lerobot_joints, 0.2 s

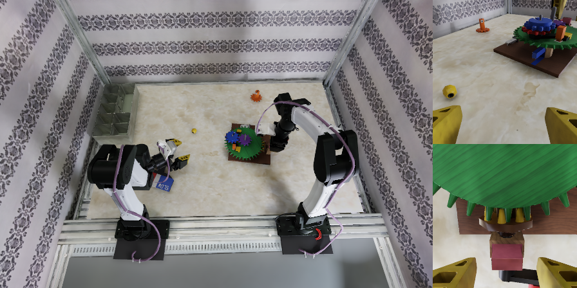R joints 11 102 76 -61 -9 -71, 324 -219 86, 2 17 -98, 99 -15 -1, 46. L joints 0 102 13 72 54 15, 300 156 86, 53 -83 -18, -85 -53 -3, 65. Camera -177 22 957, 50 0 -87, -2 -100 -1
{"right_j1.pos": 11.0, "right_j2.pos": 102.4, "right_j3.pos": 76.3, "right_j4.pos": -61.2, "right_j5.pos": -9.4, "right_j6.pos": -71.3, "right_grip.pos": 49, "left_j1.pos": -0.2, "left_j2.pos": 102.4, "left_j3.pos": 13.4, "left_j4.pos": 72.4, "left_j5.pos": 53.7, "left_j6.pos": 14.6, "left_grip.pos": 70}

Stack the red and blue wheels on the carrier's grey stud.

{"right_j1.pos": 11.4, "right_j2.pos": 103.0, "right_j3.pos": 73.9, "right_j4.pos": -57.2, "right_j5.pos": -8.7, "right_j6.pos": -70.9, "right_grip.pos": 50, "left_j1.pos": -0.2, "left_j2.pos": 102.4, "left_j3.pos": 13.4, "left_j4.pos": 72.4, "left_j5.pos": 53.7, "left_j6.pos": 14.6, "left_grip.pos": 70}
